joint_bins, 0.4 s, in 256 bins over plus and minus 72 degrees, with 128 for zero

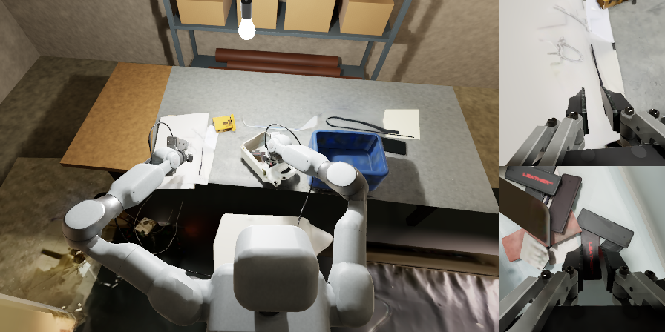R joints 34 81 -95 54 147 -39 31, 704 -37 21, 32 5 -95, 21 -98 2, 20. L joints -52 -30 98 -90 -120 31 -21, 650 351 139, 58 -6 -81, -9 -100 0, 18. Camera -115 38 1240, 55 2 -84, 3 -100 -1

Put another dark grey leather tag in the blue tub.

130 126 128 133 129 130 129 0 128 128 128 128 128 128 128 47
